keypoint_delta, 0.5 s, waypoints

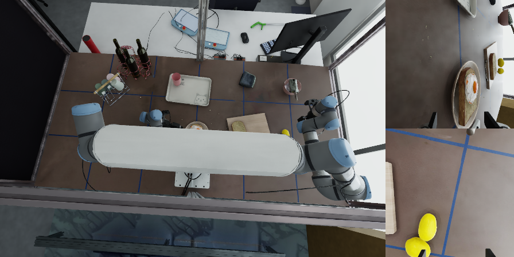R 838 1391 460, 4 99 -10, 99 -2 15, 88. L -88 1518 446, 81 57 -11, 57 -82 -8, 79. Camera 1584, 1 96 28, 100 -1 0

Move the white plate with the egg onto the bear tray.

R500500500496500499504500501 L542537493467549504533453494
